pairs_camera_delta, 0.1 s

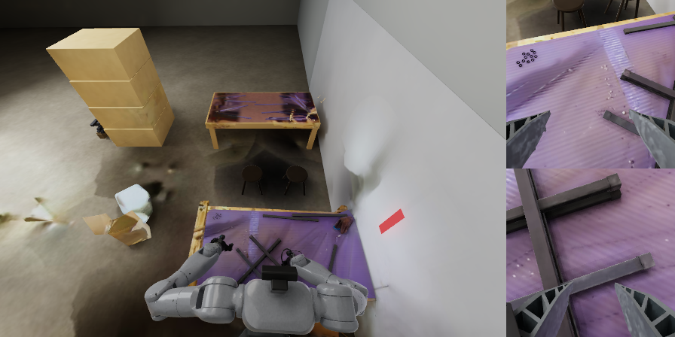R 240 646 1337, -13 35 93, 92 -31 25, 42. L -183 499 1284, 21 11 97, 95 23 -23, 82. Camera 1539, -1 -63 -78

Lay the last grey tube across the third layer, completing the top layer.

R: position x=+72 y=+18 z=-14 rotation rx=-0.4 ry=+7.6 rz=+8.6 grip=+1 | L: grip=+1
